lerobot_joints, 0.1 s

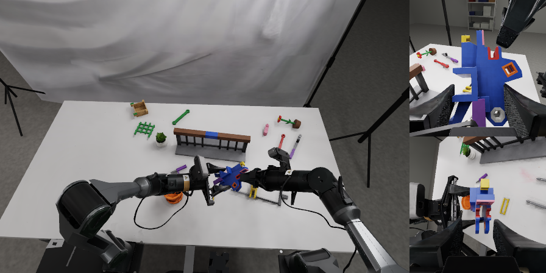R joints -3 63 -43 51 54 -11, 211 -107 247, 29 72 -63, 16 -69 -71, 41. L joints -36 94 -34 52 -48 -30, 231 -34 190, 26 -92 -28, -96 -28 2, 61. Camera -98 10 910, 57 4 -82, 6 -100 0
{"right_j1.pos": -3.2, "right_j2.pos": 63.0, "right_j3.pos": -43.3, "right_j4.pos": 51.2, "right_j5.pos": 54.1, "right_j6.pos": -11.4, "right_grip.pos": 41, "left_j1.pos": -35.6, "left_j2.pos": 94.1, "left_j3.pos": -34.0, "left_j4.pos": 51.9, "left_j5.pos": -47.8, "left_j6.pos": -30.3, "left_grip.pos": 61}

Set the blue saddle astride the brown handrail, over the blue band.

{"right_j1.pos": -3.2, "right_j2.pos": 63.0, "right_j3.pos": -43.3, "right_j4.pos": 51.2, "right_j5.pos": 54.1, "right_j6.pos": -11.4, "right_grip.pos": 41, "left_j1.pos": -36.2, "left_j2.pos": 93.7, "left_j3.pos": -34.3, "left_j4.pos": 51.8, "left_j5.pos": -48.7, "left_j6.pos": -30.0, "left_grip.pos": 47}
